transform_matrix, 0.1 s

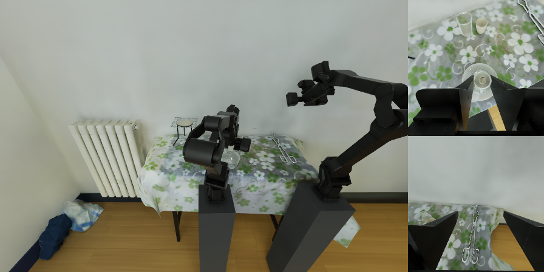R 351 -231 276, 74 0 -67, 1 -100 1, 86. L 212 136 100, 48 -24 -84, -45 -89 -1, 24. Camera -411 289 520, 87 -2 -49, -3 -100 0
right matrix: 0.667 0.005 0.745 0.351 0.011 -1.000 -0.003 -0.231 0.745 0.011 -0.667 0.276; gripper: 0.086
left matrix: 0.750 -0.450 0.484 0.212 -0.382 -0.893 -0.238 0.136 0.539 -0.007 -0.842 0.100; gripper: 0.024

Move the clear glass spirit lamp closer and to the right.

right matrix: 0.667 0.006 0.745 0.351 0.012 -1.000 -0.003 -0.230 0.745 0.010 -0.667 0.277
left matrix: 0.756 -0.450 0.476 0.211 -0.382 -0.893 -0.237 0.136 0.532 -0.003 -0.847 0.098; gripper: 0.060
